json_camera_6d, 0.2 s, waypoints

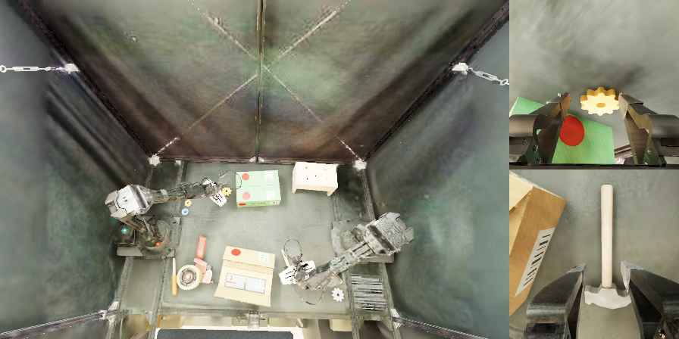R 159 437 984, -18 19 97, 94 -26 22, 34. L -168 132 1174, 33 14 93, -64 -69 33, 55. Camera 1137, 1 -44 -90
{"right": {"position": [0.159, 0.437, 0.984], "rotation": [-0.288, -0.949, 0.129, 0.941, -0.256, 0.220], "gripper": 0.034}, "left": {"position": [-0.168, 0.132, 1.174], "rotation": [-0.694, 0.707, 0.136, -0.641, -0.692, 0.332], "gripper": 0.055}}

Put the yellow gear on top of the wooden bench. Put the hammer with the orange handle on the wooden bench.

{"right": {"position": [0.161, 0.446, 0.994], "rotation": [-0.267, -0.954, 0.135, 0.949, -0.236, 0.211], "gripper": 0.033}, "left": {"position": [-0.161, 0.124, 1.180], "rotation": [-0.677, 0.721, 0.149, -0.653, -0.681, 0.331], "gripper": 0.055}}
